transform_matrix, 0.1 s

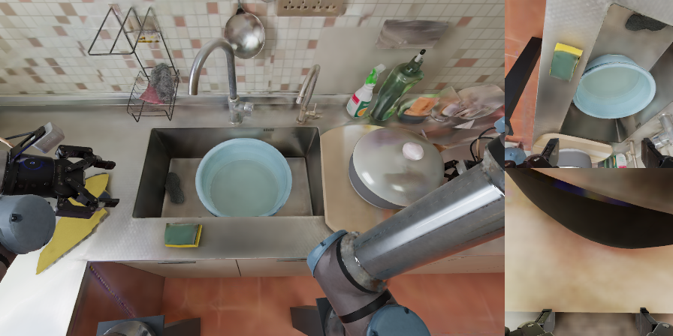R 344 -648 6, 5 31 -95, 99 -16 0, 86. L 340 245 261, 17 -68 -71, 97 24 0, 88. Camera 86 -21 748, 48 -6 -88, -9 -100 1
right matrix: 0.157 0.986 0.047 0.344 0.938 -0.164 0.307 -0.648 0.310 -0.005 -0.951 0.006; gripper: 0.086
left matrix: -0.171 0.971 0.168 0.340 0.689 0.240 -0.684 0.245 -0.704 -0.001 -0.710 0.261; gripper: 0.088

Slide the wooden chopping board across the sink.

right matrix: 0.155 0.987 0.049 0.350 0.938 -0.163 0.307 -0.623 0.311 -0.002 -0.950 0.007; gripper: 0.085
left matrix: -0.171 0.971 0.169 0.340 0.689 0.240 -0.684 0.245 -0.704 -0.001 -0.710 0.261
